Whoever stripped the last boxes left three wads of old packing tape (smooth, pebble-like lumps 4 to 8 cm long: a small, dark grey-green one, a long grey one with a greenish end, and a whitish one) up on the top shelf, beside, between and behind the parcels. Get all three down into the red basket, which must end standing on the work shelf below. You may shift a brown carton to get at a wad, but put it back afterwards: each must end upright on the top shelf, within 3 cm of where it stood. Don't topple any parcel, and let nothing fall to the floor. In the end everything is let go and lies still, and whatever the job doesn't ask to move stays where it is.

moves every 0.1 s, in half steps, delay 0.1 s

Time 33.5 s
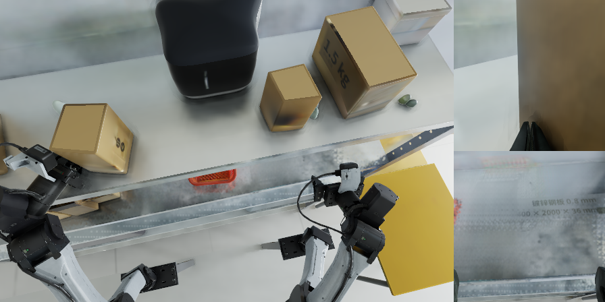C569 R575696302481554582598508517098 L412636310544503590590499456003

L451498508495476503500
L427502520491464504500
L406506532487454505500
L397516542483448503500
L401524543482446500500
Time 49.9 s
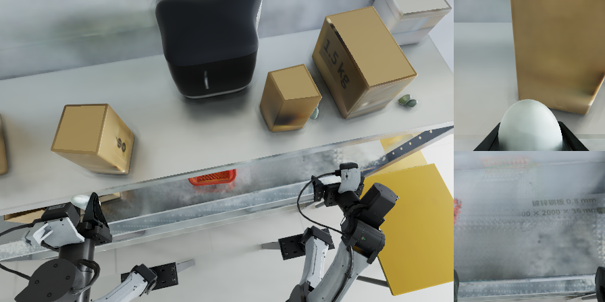C569 R575696302481554582598508517098 L421636275483524596598500518036

L528574481505494505490
L537588489509494504490
L539594498512492502490
L541604508512490500490
L550600516514490493490
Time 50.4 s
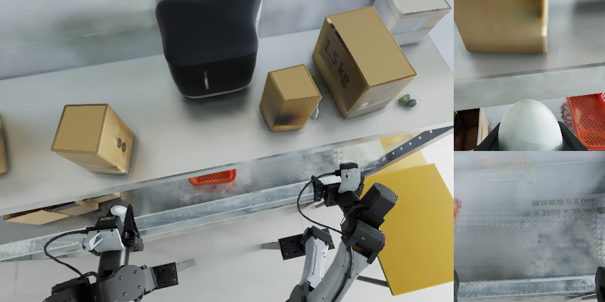C569 R575696302481554582598508517098 L433657273487524596599508511036

L559594529513492488490
L566590536511492486490
L566584546509494486490
L565578552507494485490
L564578564505496487490
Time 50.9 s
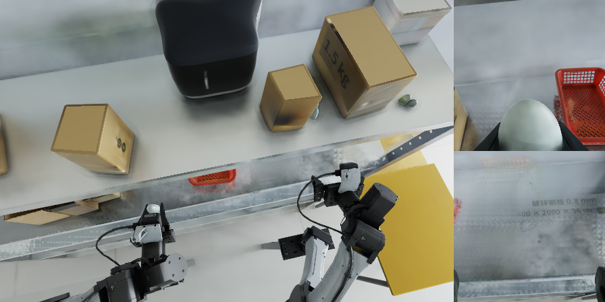C569 R575696302481554582598508517098 L446680280485522596599506514036

L569578573502498488490
L572582595498500491490
L574580607496502491490
L573574623494504489490
L569568631492508488490
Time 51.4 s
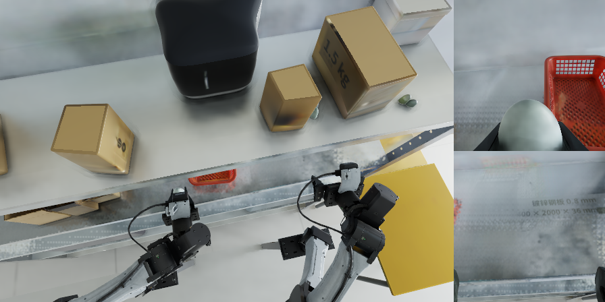C569 R575696302481554582598508517098 L459700298481527594598506518036

L564558638492510488490
L563550642492510488490
L562538645493512486490
L557536649493512486490
L548544643492512490490
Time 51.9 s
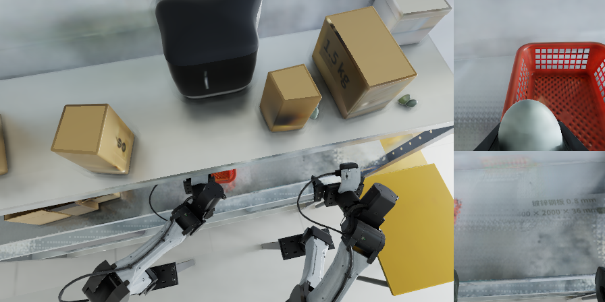C569 R575696302481554582598508517098 L470715325483537591599504516036

L541550637489512492490
L532556621489512494490
L526556610489512496490
L518558591489510496490
L513558578488510498490
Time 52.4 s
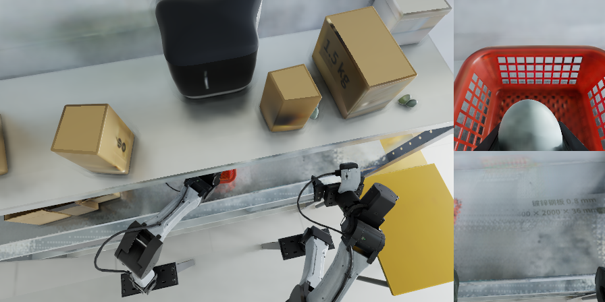C569 R575696302481554582598508517098 L476728349489545588599502512036

L504554560490508498490
L500552549490506500490
L497542536492504500490
L496534530494504501490
L492522519
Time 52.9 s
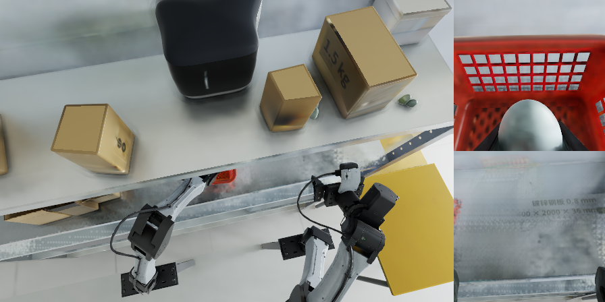C569 R575696302481554582598508517098 L478737357492551586600501508036

L491512514
L491506513
L491504513
L489504512
L490506510
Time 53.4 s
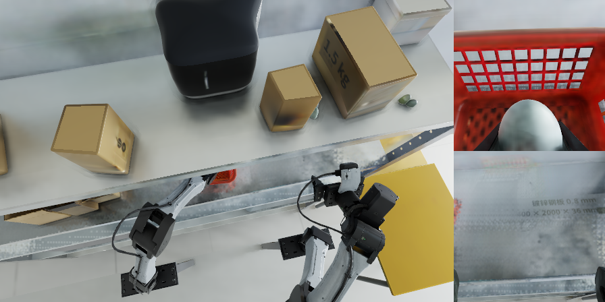C569 R575696302481554582598508517098 L477738359493551586600501507036

L493506507
hold
hold
L502496500
L502496500
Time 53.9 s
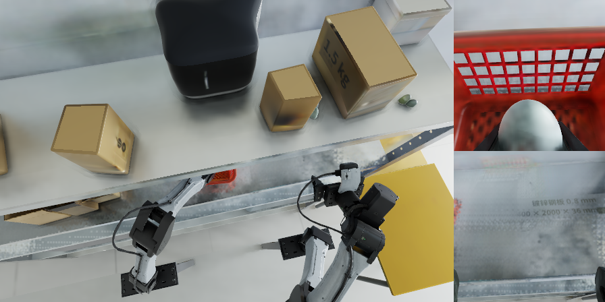C569 R575696302481554582598508517098 L476739359492552585600502508036

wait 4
L502500498502500498520
L502498498502500498520
L500500498500500500518
hold
L499504496
L501504496
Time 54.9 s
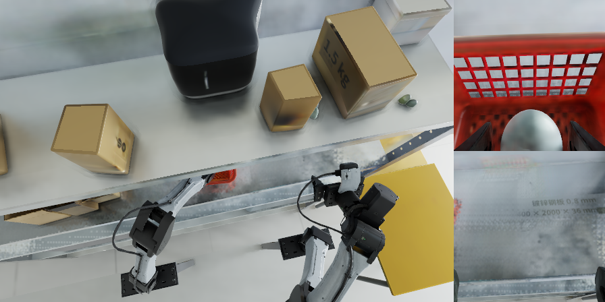C569 R575696302481554582598508517098 L477739360493551586600501508055

L501504496
L498504498
L498504498
L498502498
L498502498
L498502498
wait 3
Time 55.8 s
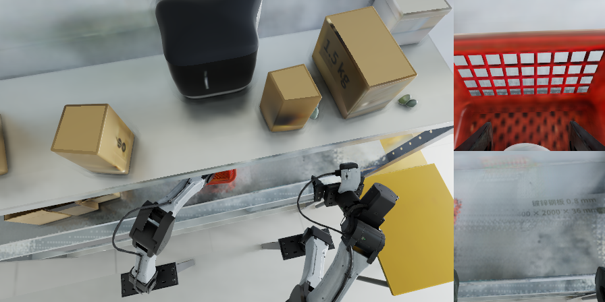C569 R575696302481554582598508517098 L476739359493552585600502508055

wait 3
L501490496
L501482494504500499500
L501464484
L501448478508500500500
L502424462513500499500
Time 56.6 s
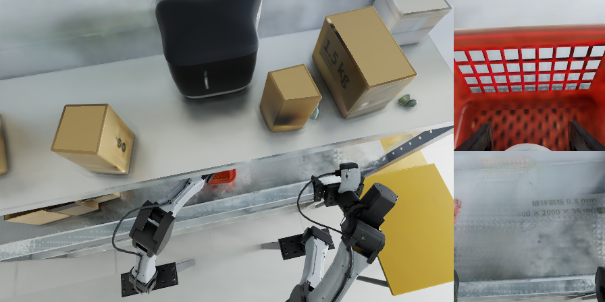C569 R575696302481554582598508517098 L476739358492552585600503508055

L502408451515500497500
L501400435519500498500
L500400422520500500500
L495404403522500501500
L495402393527500499500
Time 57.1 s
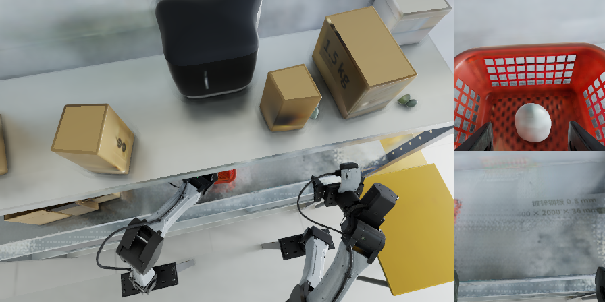C569 R575696302481554582598508517098 L477724345494546589600502506055

L492402380531500500500
L489400373533500499500
L484404368533500499500
L480406367533498499500
L474404370533498499500
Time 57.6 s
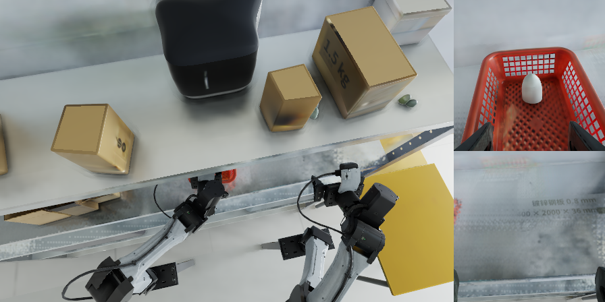C569 R575696302481554582598508517098 L476708317499530595600502501055

L471406372531496500500
L466398379529496500500
L460394386524496503500
L453388401517496506500
L451386410512496511500
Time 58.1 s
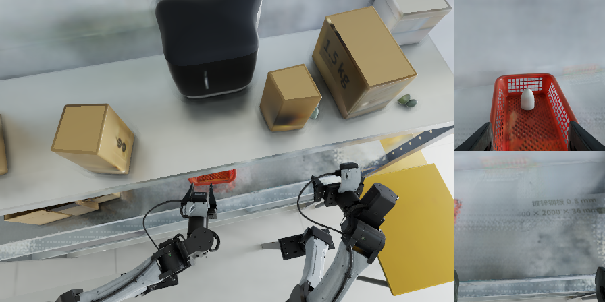C569 R575696302481554582598508517098 L474687292504512599600497496055

L452372427508496512500
L452366435506496511500
L452380453503494515500
L456398466500492518500
L460416484500490520500
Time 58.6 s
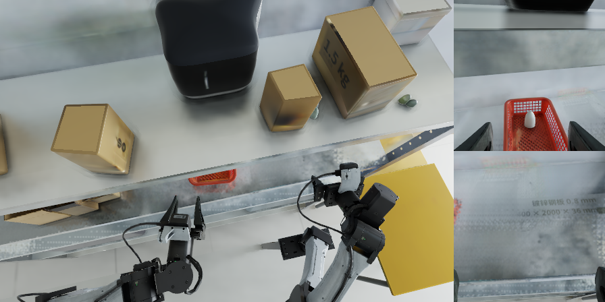C569 R575696302481554582598508517098 L467658280505506600600495496055

L469428494498490522500
L471434504498490520500
L469432514496488518500
L461434539497484516500
L455434562495480513500
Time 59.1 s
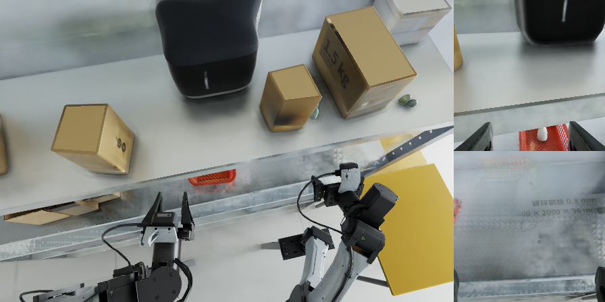C569 R575696302481554582598508517098 L461640281497505600600499503055

L455450591496478511500
L463462609494482507500
L472488615496488507500
L485500611499494506500
L495508595501502504500
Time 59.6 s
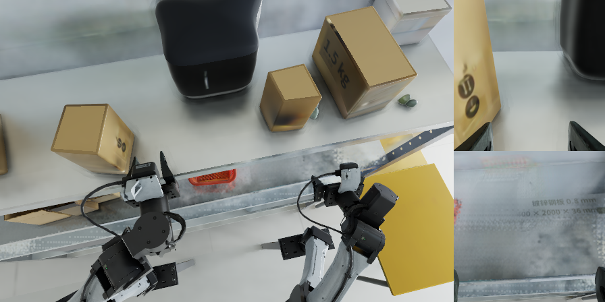C569 R575696302481554582598508517098 L449634302475507596597503525055

L500506582506504501500
L506506562508506500500
L506504550508506500500
L510498533507506497500
L508494520507506497500
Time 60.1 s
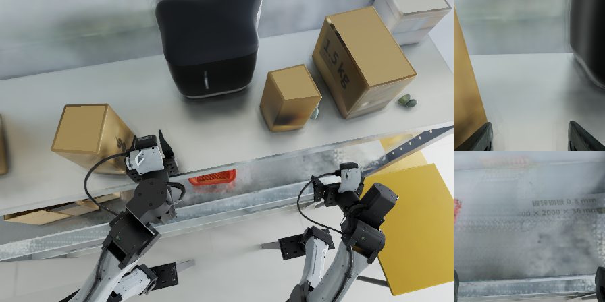C569 R575696302481554582598508517098 L447636314473506596596503527055

L510494510504506499500
L507496507
L505496507
L503496507
L503498507
